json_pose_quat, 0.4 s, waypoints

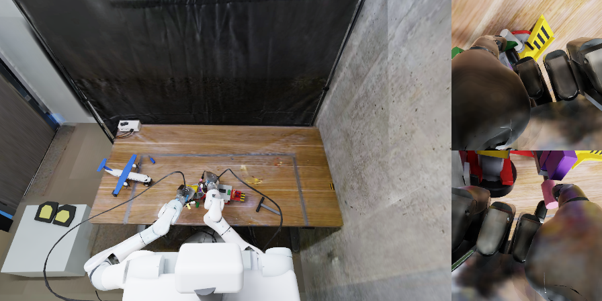R 536 85 80, 24 45 -86, -89 45 -1, 15, tips -25 -149 236, -24 -172 237, -7 -144 142, 13 -146 138, 32 -150 128. L 418 142 65, 4 6 -100, 100 -8 4, 3, tips -27 162 225, -30 174 227, -12 152 144, 5 158 133, 24 162 123. Camera -106 -29 1373, 55 -2 -83, -2 -100 2
{"right": {"position": [0.536, 0.085, 0.080], "rotation": [0.227, -0.506, 0.821, 0.135], "gripper": 0.015, "thumb": [-0.025, -0.149, 0.236], "index": [-0.024, -0.172, 0.237], "middle": [-0.007, -0.144, 0.142], "ring": [0.013, -0.146, 0.138], "little": [0.032, -0.150, 0.128]}, "left": {"position": [0.418, 0.142, 0.065], "rotation": [0.010, -0.734, -0.678, -0.037], "gripper": 0.003, "thumb": [-0.027, 0.162, 0.225], "index": [-0.030, 0.174, 0.227], "middle": [-0.012, 0.152, 0.144], "ring": [0.005, 0.158, 0.133], "little": [0.024, 0.162, 0.123]}}

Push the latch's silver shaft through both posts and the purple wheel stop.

{"right": {"position": [0.535, 0.086, 0.080], "rotation": [0.227, -0.507, 0.820, 0.136], "gripper": 0.000}, "left": {"position": [0.417, 0.142, 0.065], "rotation": [0.011, -0.734, -0.678, -0.036], "gripper": 0.000, "index": [-0.030, 0.173, 0.227]}}
